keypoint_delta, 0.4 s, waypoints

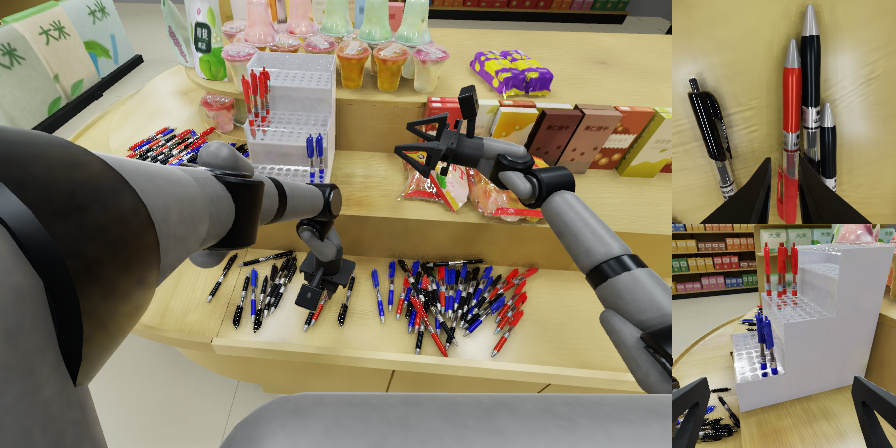R 136 339 558, -92 0 38, 38 1 92, 89. L -19 633 403, -4 100 -8, -93 -1 37, 17. Base. Camera 663, 0 72 70, 100 0 0

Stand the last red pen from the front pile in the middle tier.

R500500500 L497510500507501498498500501 B500500500
